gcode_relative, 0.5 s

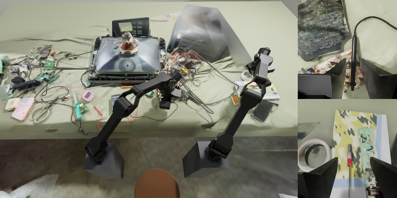R 435 -677 95, 8 -56 -83, -99 -11 -2, 50. L 336 -88 29, 11 -17 -98, -97 21 -14, 22. Camera -199 40 874, 54 -1 -84, -2 -100 0

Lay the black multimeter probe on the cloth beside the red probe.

T2 G91 G1 X-0.7 Y-1.2 Z-5.9 A0.0 B0.3 C0.0 S0.0
